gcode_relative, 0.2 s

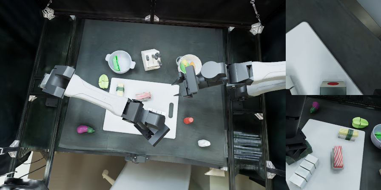R -19 -129 140, -14 83 -54, 98 20 5, 46. L -171 -10 33, -31 -34 -89, -74 67 0, 34. Camera -199 12 827, 21 0 -98, 4 -100 1

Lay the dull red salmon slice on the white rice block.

T1 G91 G1 X0.0 Y0.0 Z0.0 A0.0 B0.0 C0.0 S45.8
T2 G91 G1 X1.8 Y4.1 Z0.6 A-0.2 B0.3 C5.8 S22.8
